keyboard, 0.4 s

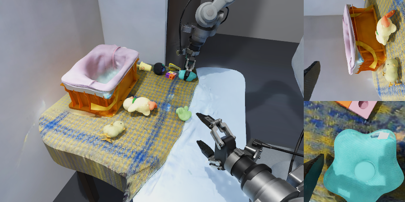R 163 580 883, -18 98 2, 12 0 99, 86. L 118 411 374, -45 16 88, 13 99 -11, 88. Camera 601, 0 65 76, 100 0 0

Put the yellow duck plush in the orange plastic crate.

R> a27 r56 s34 e2 j1 z5
